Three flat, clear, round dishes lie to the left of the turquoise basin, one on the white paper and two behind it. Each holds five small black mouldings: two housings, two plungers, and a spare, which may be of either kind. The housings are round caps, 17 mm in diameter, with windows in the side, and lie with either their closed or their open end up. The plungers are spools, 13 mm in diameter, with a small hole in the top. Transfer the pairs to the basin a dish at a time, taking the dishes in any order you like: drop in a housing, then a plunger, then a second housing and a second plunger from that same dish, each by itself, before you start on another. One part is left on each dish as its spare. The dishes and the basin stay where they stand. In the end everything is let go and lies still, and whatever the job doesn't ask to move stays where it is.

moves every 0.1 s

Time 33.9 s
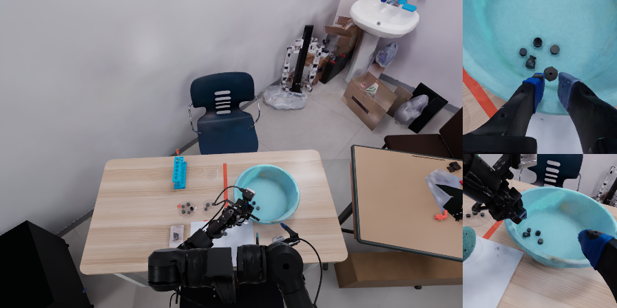C556 R530753334468518593593488534095e550711241 L518781367543576549579496439012e455741306

L531529512507522499490e512487525
L514528511505515500490e507487523
L503523511504510502490
L500513506502505502515
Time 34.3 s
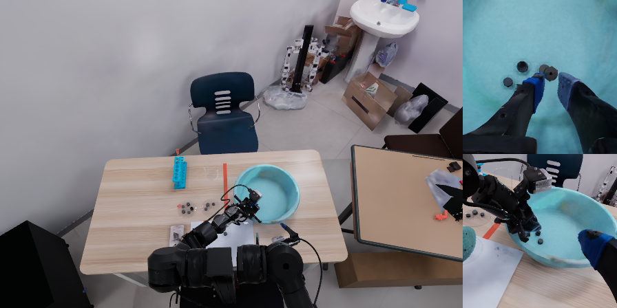C556 R530753334468518593593488534095e550711241 L524791372553572545565499424012e458738313

L500505502501501501515
L500501500501500500512
hold
hold
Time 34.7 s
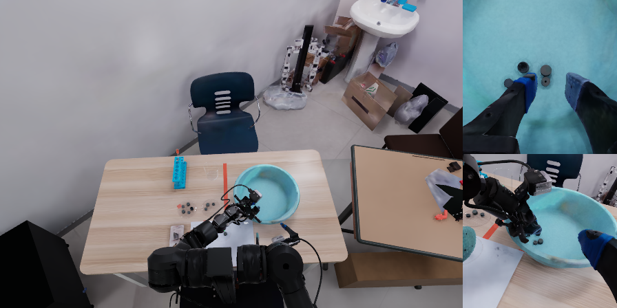C556 R530753334468518593593488534095e550711241 L524791372553572545565500424025e459737313

hold
hold
L494490498498499502500
L489479497497498503500
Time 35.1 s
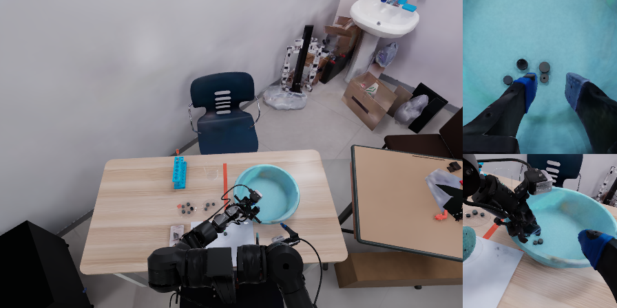C556 R530753334468518593593488534095e550711241 L524790371552574544565500424025e458737313

L472471501496495504500
L455471505494493505500
L438482511493492506500
L432490515493492507500e461493505
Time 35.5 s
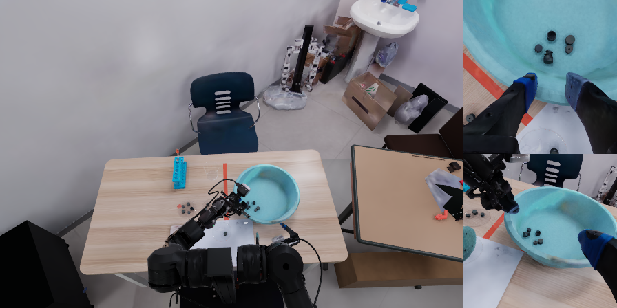C556 R530753334468518593593488534095e550711241 L505781372541582540572498430025e445737313

L428503518492491508500e465491504
L428509520492491509500
L431519519492491508500
L432528519492490509500
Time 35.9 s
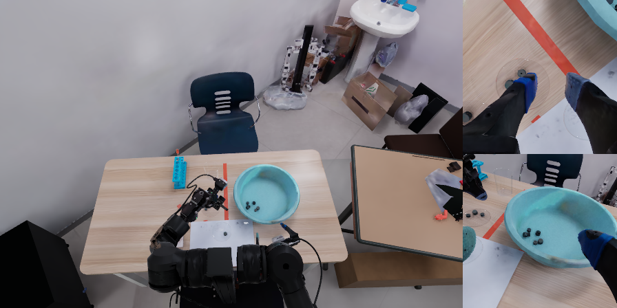C556 R530753334468518593593488534095e550711241 L477787377528590533579499438025e435734315

L448534514492491508500
L466535509493493506500
L484529504496496503500
L494522501
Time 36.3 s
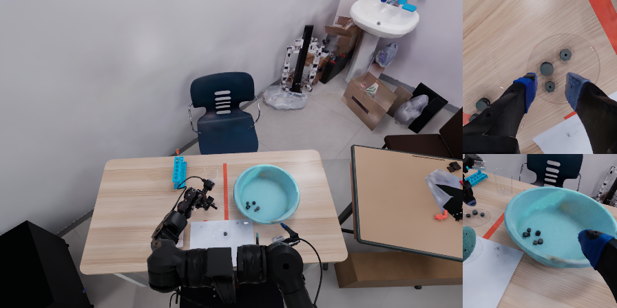C556 R530753334468518593593488534095e550711241 L465799380519594529584499445025e436732317

L499511500
L499504500
hold
hold
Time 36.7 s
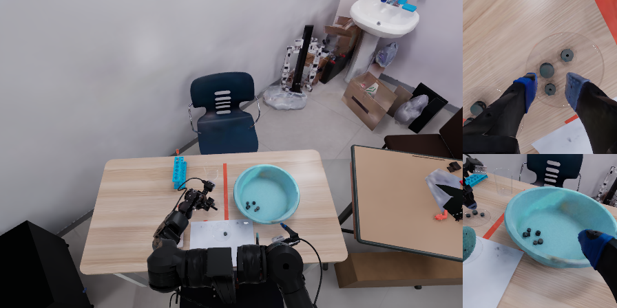C556 R530753334468518593593488534095e550711241 L465801380519594528584499445025e438732318

L499504501
L498509502
L498512500
L498512500
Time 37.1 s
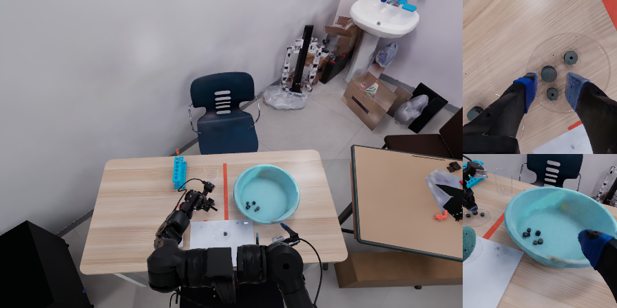C556 R530753334468518593593488534095e550711241 L465804380519594529584500445025e440732319

L499509500
L498507500
L498504500
L499503500
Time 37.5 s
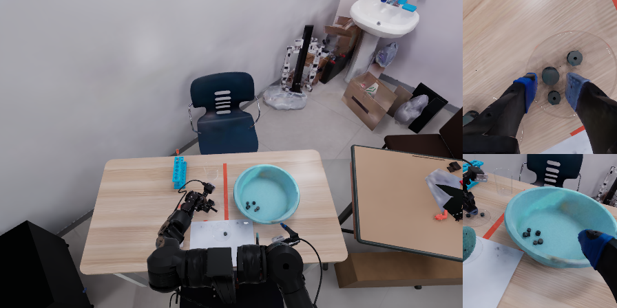C556 R530753334468518593593488534095e550711241 L464807380519594528584500445025e441732319

L500500501500500500483
L500499501500500500483
L500499500500500500491
L500499500501500500494
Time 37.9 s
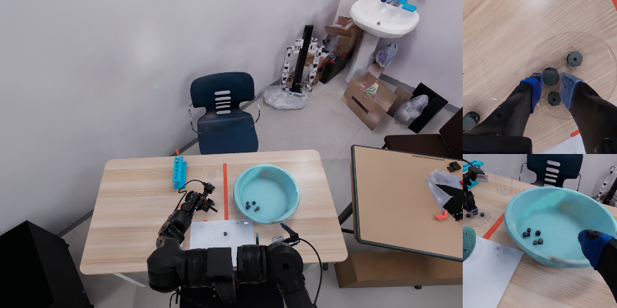C556 R530753334468518593593488534095e550711241 L465807380519594528584500445015e442732320

L499500500500500500494
L500500500500501500494
hold
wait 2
L505490498
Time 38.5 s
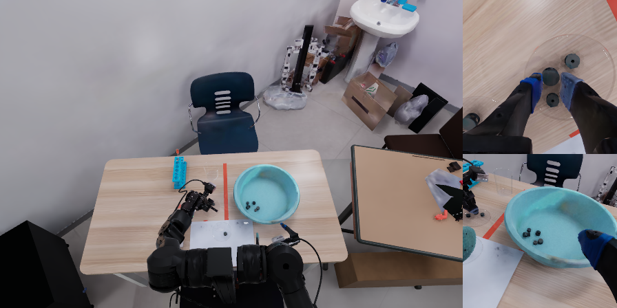C556 R530753334468518593593488534095e550711241 L465806380519594528583500445015e441732319

L509479496501501499490
L527467492504504496490
L539461486505506494490
L553459481505509493490
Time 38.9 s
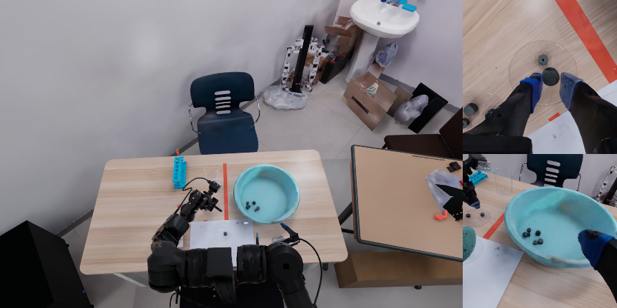C556 R530753334468518593593488534095e550711241 L474794377522592532580501440015e437734315

L560459479506509493490
L564465478506509493490
L567470476506510493490
L568481477505510494490
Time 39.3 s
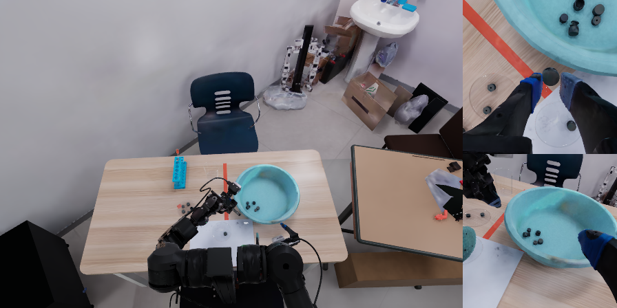C556 R530753334468518593593488534095e550711241 L499781370534587536573500431015e443736314

L570490479505509494490
L559511486504508495490
L544529494503507496490
L520535499501504499490
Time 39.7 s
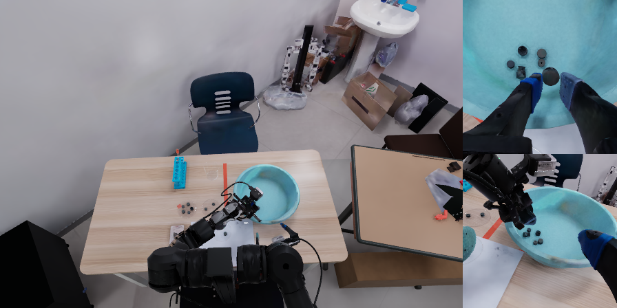C556 R530753334468518593593488534095e550711241 L522784367545581538565500424015e455737315

L507530501501503500490
L502516501501501500514
L500507499500500501508
L501501499500500500505e498497505
